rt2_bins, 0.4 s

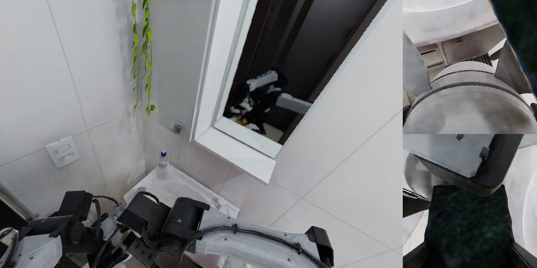R 221 15 234, 30 24 -92, 67 -74 2, 57. L 262 88 157, 4 -53 -85, -95 -28 13, 93. Camera 48 23 763, 67 -42 -61, -39 -90 19

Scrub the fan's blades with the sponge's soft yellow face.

0 128 128 127 128 128 128 145 128 129 128 128 129 129 62
